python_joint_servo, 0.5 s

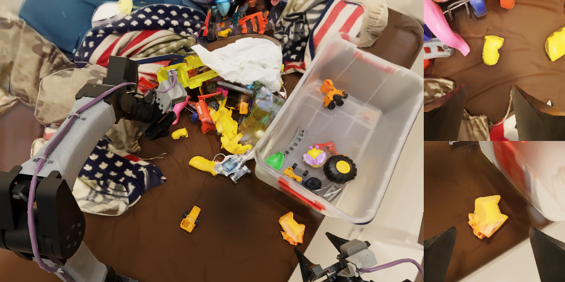R joints -33 60 17 -7 -66 -44, 244 -216 79, 72 62 -31, 64 -77 -4, 87. L joints 9 109 86 -45 30 49, 428 237 95, 40 -44 -80, -72 -69 2, 53. Camera 145 2 770, 38 12 -92, 29 -96 -1
right.servo_j([-0.579, 1.039, 0.297, -0.117, -1.151, -0.774])
right.gripper.move(0.087)
left.servo_j([0.158, 1.911, 1.508, -0.785, 0.522, 0.859])
left.gripper.move(0.053)

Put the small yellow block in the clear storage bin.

right.servo_j([-0.535, 1.150, 0.233, 0.098, -1.216, -0.766])
left.servo_j([0.140, 1.972, 1.513, -0.731, 0.577, 0.910])
left.gripper.move(0.052)
